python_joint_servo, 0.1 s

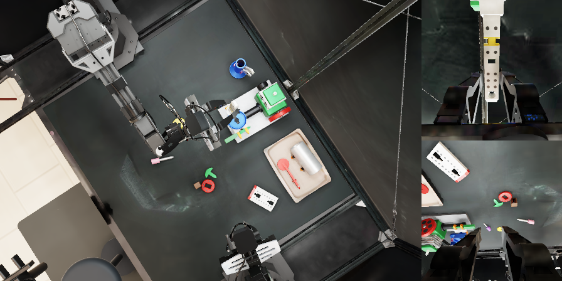R joints -5 -52 52 -6 55 6, 43 -246 195, 10 56 -82, -99 16 -1, 26. L joints -3 20 11 -93 -85 59, 204 38 231, 99 -6 -10, 6 100 0, 20. Camera 92 -31 1059, 2 3 -100, 84 -55 0
right.servo_j([-0.082, -0.899, 0.910, -0.100, 0.963, 0.101])
right.gripper.move(0.026)
left.servo_j([-0.052, 0.353, 0.191, -1.627, -1.481, 1.038])
left.gripper.move(0.020)

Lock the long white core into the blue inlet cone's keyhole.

left.servo_j([-0.042, 0.419, 0.086, -1.639, -1.480, 1.081])
left.gripper.move(0.000)
